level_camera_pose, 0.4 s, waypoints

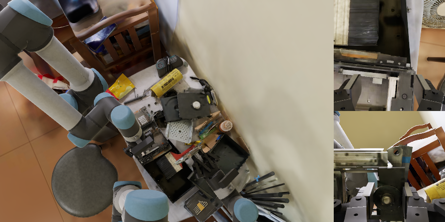R 118 1069 34, -60 0 80, 69 50 52, 28. L -102 1163 49, 18 91 -38, -80 -9 -60, 55. Camera 1318, 0 98 19, 100 0 0
R530767259440500580569550552028 L475791262518591462420491440055

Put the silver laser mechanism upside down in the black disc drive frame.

R530767259440500580569550552000 L491776262539556427428469438055
